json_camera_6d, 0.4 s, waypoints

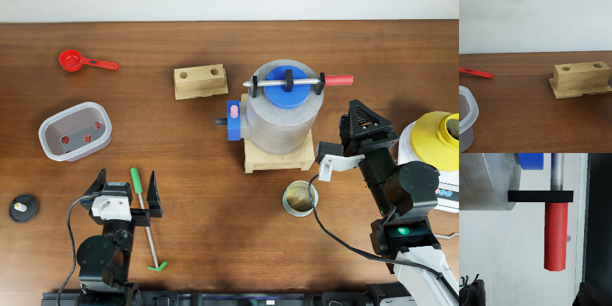R 225 -73 704, -28 -88 38, -1 -39 -92, 40. L -198 46 747, 3 -89 46, 100 2 -2, 95. Camera 898, -1 -35 -94
{"right": {"position": [0.225, -0.073, 0.704], "rotation": [-0.959, 0.267, -0.099, -0.014, -0.389, -0.921], "gripper": 0.040}, "left": {"position": [-0.198, 0.046, 0.747], "rotation": [-0.006, -0.462, -0.887, 1.000, 0.021, -0.018], "gripper": 0.095}}

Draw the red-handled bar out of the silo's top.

{"right": {"position": [0.222, -0.080, 0.693], "rotation": [-0.957, 0.277, -0.092, -0.016, -0.364, -0.931], "gripper": 0.040}, "left": {"position": [-0.198, 0.046, 0.747], "rotation": [-0.006, -0.462, -0.887, 1.000, 0.021, -0.018], "gripper": 0.095}}
